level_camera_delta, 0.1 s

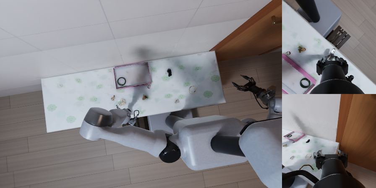R 712 1054 197, -45 62 65, 84 3 54, 88. L -114 1221 -69, -1 100 0, -61 -1 -79, 37. Camera 1284, 0 100 8, 100 0 0

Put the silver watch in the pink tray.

L503497499500500499496
